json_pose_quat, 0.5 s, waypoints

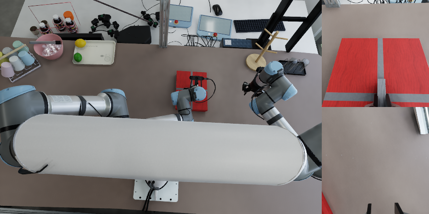R 486 -541 204, 0 0 -100, -44 -90 0, 44. L 576 -211 69, 53 -1 -84, -2 -100 0, 15. Camera -140 -2 1443, 39 0 -92, 4 -100 2
{"right": {"position": [0.486, -0.541, 0.204], "rotation": [0.000, -0.975, 0.224, -0.001], "gripper": 0.044}, "left": {"position": [0.576, -0.211, 0.069], "rotation": [0.001, 0.960, -0.009, 0.278], "gripper": 0.015}}

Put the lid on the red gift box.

{"right": {"rotation": [0.001, -0.975, 0.224, -0.001]}, "left": {"position": [0.576, -0.213, 0.072], "gripper": 0.039}}
